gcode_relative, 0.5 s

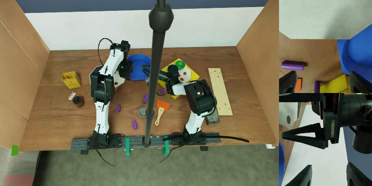R 393 -1 215, 50 86 -2, 1 2 100, 39. L 401 93 141, -2 -22 -97, 98 -21 3, 62. Camera -189 46 992, 47 -1 -88, -4 -100 0

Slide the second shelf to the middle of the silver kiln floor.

T1 G91 G1 X-0.1 Y-0.1 Z0.3 A0.0 B0.0 C0.0 S39.7
T2 G91 G1 X1.0 Y7.0 Z-6.8 A1.3 B-0.5 C0.4 S61.5
